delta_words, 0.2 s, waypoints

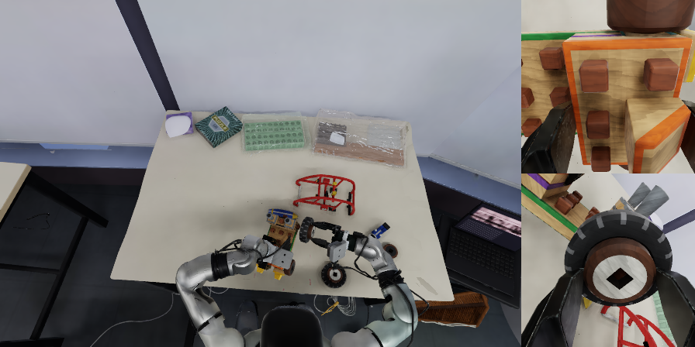R 169 856 250, -88 29 37, 3 -76 65, 51. L 34 894 185, 34 94 5, -33 17 -93, 63. Camera 1021, 0 88 48, 100 0 0

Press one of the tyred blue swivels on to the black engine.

R left 2 away 1 tipaway 0 close 13 L tipaway 0 close 13
